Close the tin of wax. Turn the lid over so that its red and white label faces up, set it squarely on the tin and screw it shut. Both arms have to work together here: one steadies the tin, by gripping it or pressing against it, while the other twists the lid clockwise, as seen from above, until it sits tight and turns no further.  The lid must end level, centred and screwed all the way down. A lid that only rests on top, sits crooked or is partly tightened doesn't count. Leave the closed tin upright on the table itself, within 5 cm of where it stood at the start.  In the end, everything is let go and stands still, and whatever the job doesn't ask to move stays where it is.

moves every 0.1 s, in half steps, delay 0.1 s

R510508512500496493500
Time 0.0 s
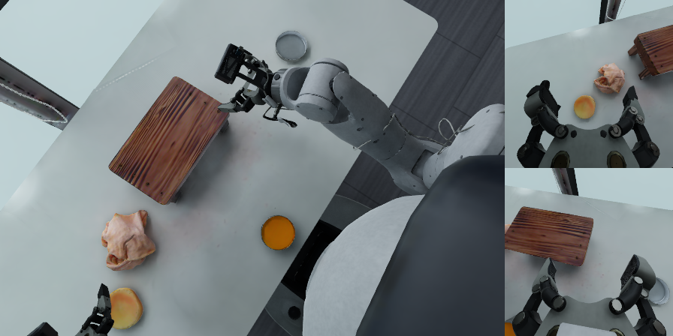C581 R488679331423556530537501593121e599676276 L411675210445556562575501566121e516671158

R523516523498492487500
R545534554500486474500
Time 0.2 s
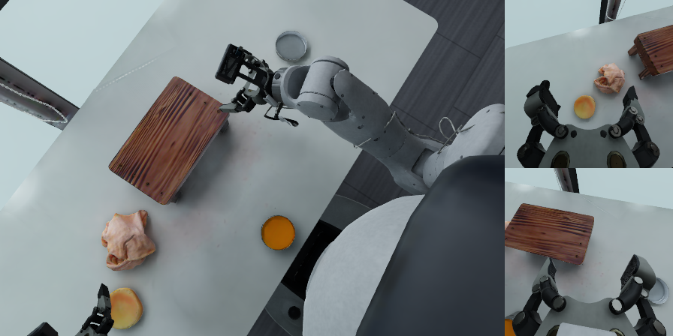C581 R489680331424558528535500594121e599676278 L411675210445556562575501566121e516671158

R564548573499480462500
R582556599500478452500
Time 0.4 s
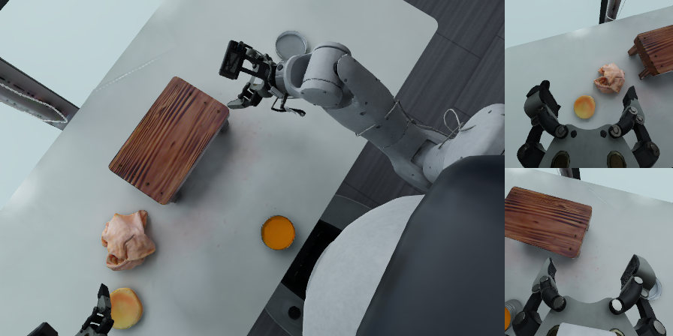C581 R494684336429567522528498596121e599674284 L411675210445556562575501566121e516671158

R590558608499476451500
R592560614499474448500e531428638
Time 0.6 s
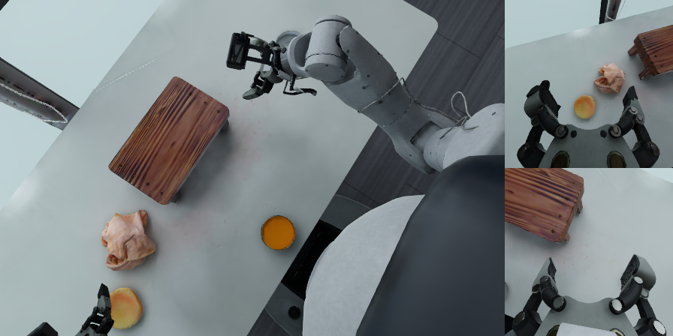C581 R502691344439578514518495598121e601671295 L411675210445556562575501566121e516671158

R593562613498474446500e529412639
R603562617500472442500
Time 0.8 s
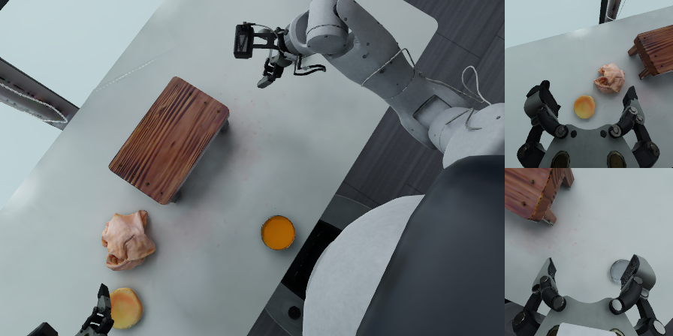C581 R510697354453588507506495600121e602665307 L411675210445556562575501566121e516671158

R601560613500472445500
R586554602499476451500e479416585
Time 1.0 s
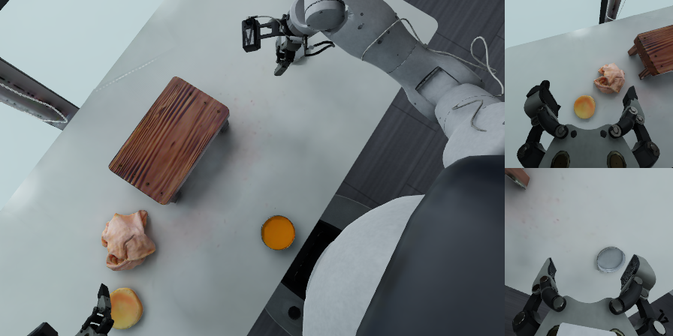C581 R520704364470595503494495600121e602657318 L411675210445556562575501566121e516671158

R582548592499480455500e468422571
R560530570501486468500
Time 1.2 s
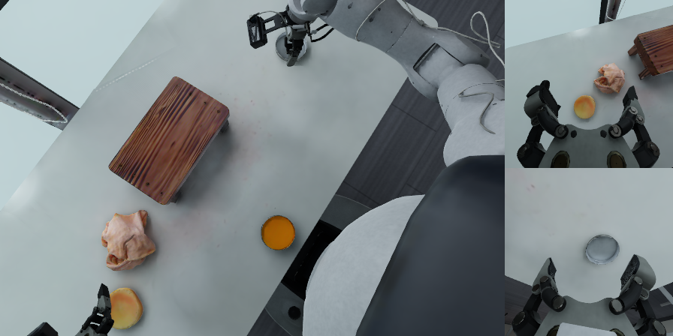C581 R529710373487599500484498599121e600649325 L411675210445556562575501566121e516671158

R539518549500492478500
R515508523501496490500
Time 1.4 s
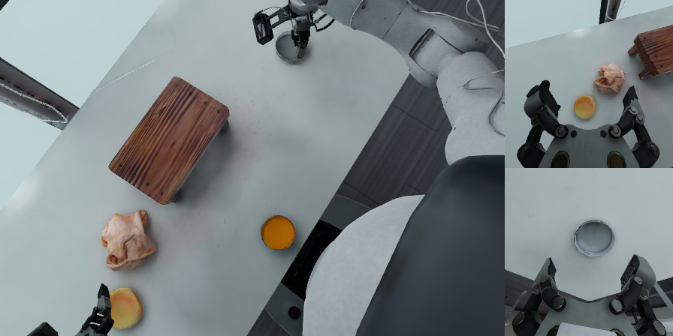C581 R534713379497600499479500598121e597645329 L411675210445556562575501566121e516671158

R503502508
hold
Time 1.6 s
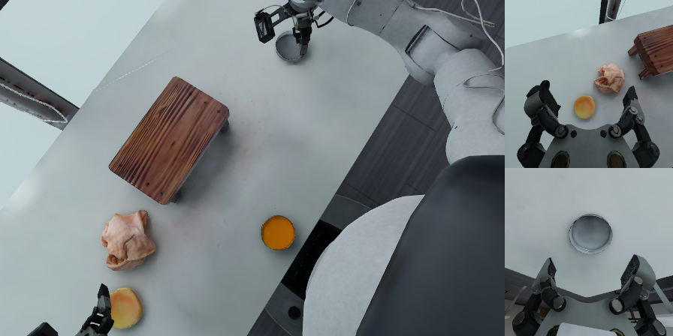C581 R536713381500600500478500598121e595644330 L411675210445556562575501566121e516671158

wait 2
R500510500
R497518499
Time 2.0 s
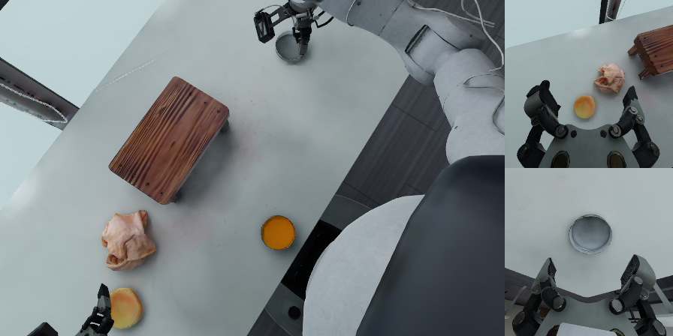C581 R535714381500600500478500598121e595644330 L411675210445556562575501566121e516671158

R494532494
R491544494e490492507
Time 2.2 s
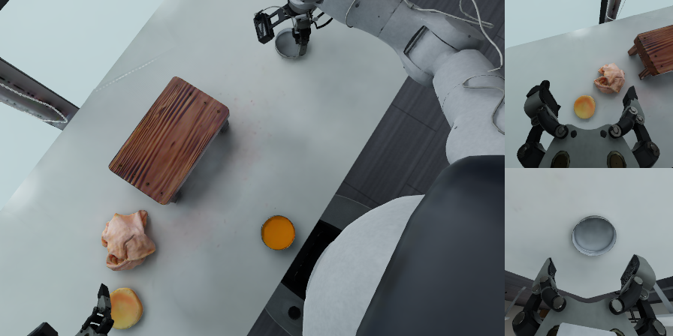C581 R535716381500600500478500598121e594645330 L411675210445556562575501566121e516671158

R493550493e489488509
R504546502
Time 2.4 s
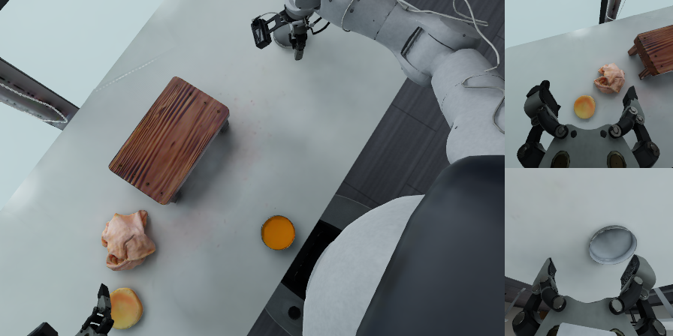C581 R533721380499600499478500598121e593645330 L411675210445556562575501566121e516671158

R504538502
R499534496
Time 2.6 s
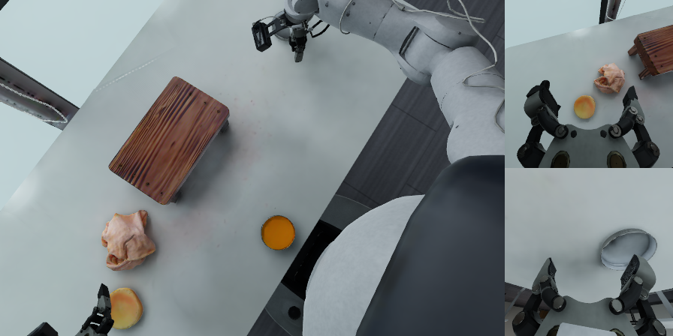C581 R534725381500600500478500598121e592644330 L411675210445556562575501566121e516671158

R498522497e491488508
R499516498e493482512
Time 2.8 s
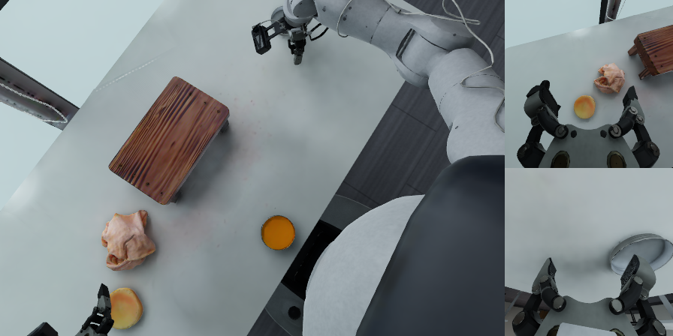C581 R534728380499600500478500598121e591645330 L411675210445556562575501566121e516671158

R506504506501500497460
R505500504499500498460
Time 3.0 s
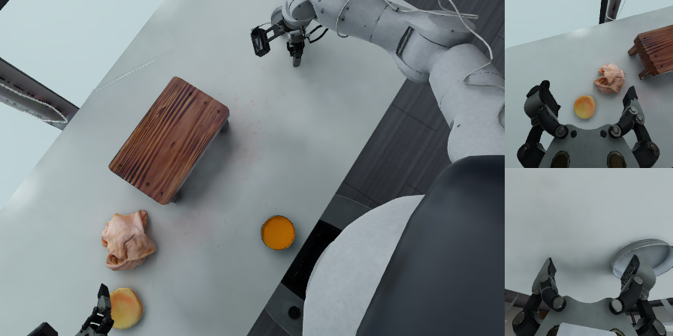C581 R533729380500600499478501597116e591643331 L411675210445556562575501566121e516671158

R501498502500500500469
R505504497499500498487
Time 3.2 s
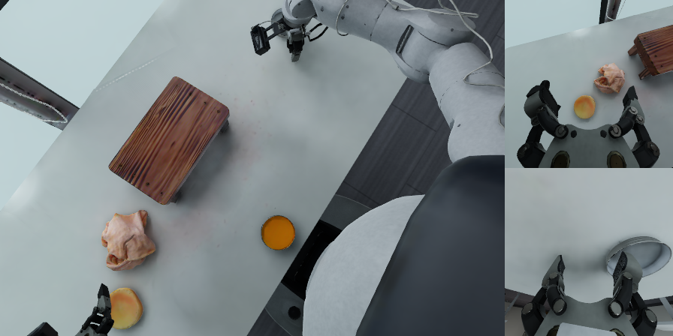C581 R533728381499600500478500597087e591643331 L411675210445556562575501566121e516671158

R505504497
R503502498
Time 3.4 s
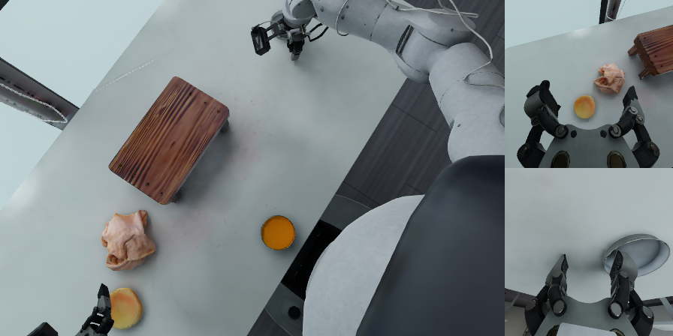C581 R534729381500600500478500598080e591643331 L411675210445556562575501566121e516671158

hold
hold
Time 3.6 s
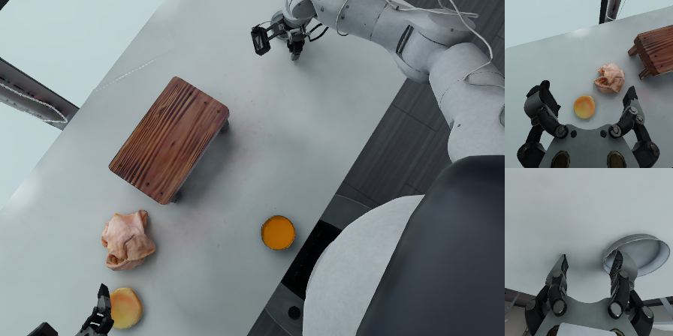C581 R534729381500600499478501597080e591643331 L411675210445556562575501566121e516671158

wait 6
R500502500500500500540
R500500500500500500540
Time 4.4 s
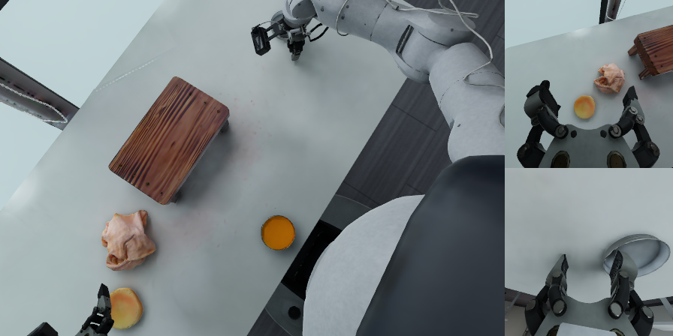C581 R534729381500600499478501598085e591643331 L411675210445556562575501566121e516671158

R499488498500500500530
R497478499501500502512
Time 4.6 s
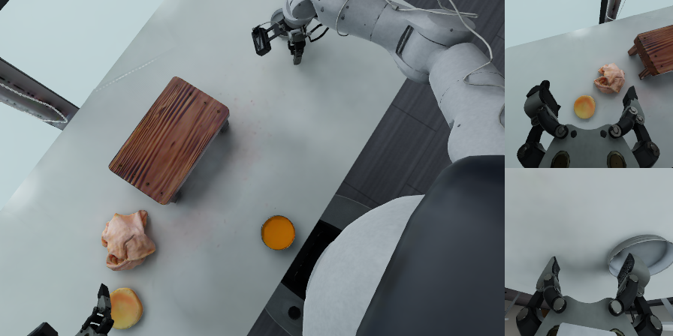C581 R534729380501600499478501598114e591643331 L411675210445556562575501566121e516671158

R492464513502508506500e513474516
R492456524503516508500e511468517
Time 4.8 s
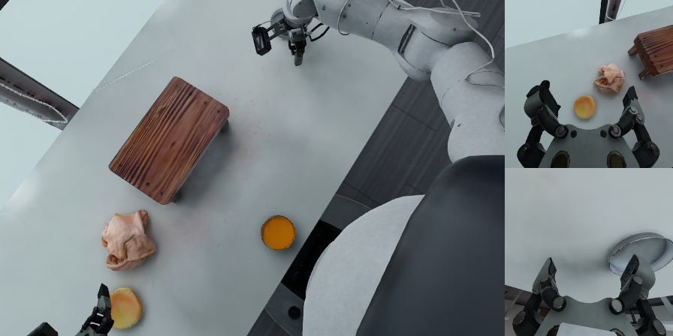C581 R534727380500600498479502598120e592642332 L411675210445556562575501566121e516671158

R488452551504532514500
R481458563503546519500
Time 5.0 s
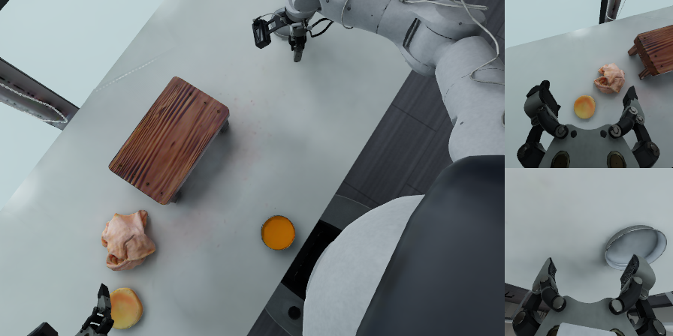C581 R534724383497600499487501599121e593639333 L411675210445556562575501566121e516671158

R482468571503552522500
R480476568504552524500
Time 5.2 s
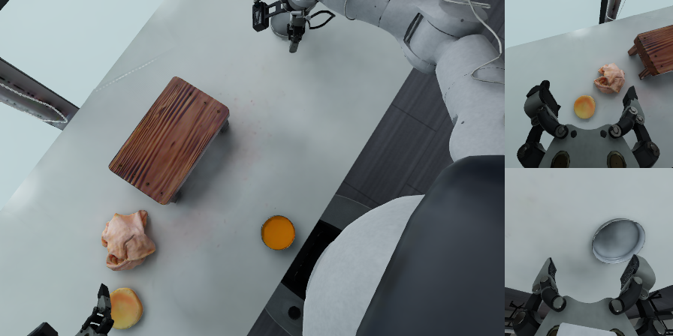C581 R533720389491600501504500600121e592638334 L411675210445556562575501566121e516671158

R482484550502540518500
R487488535500526512500
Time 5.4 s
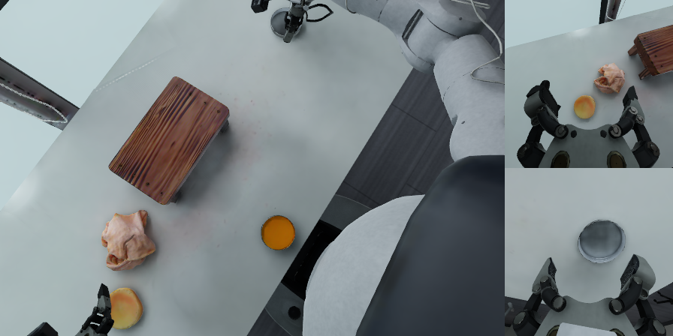C581 R531719395484599504521500598121e591638334 L411675210445556562575501566121e516671158

R489490519500512507500
R491492508501504504500
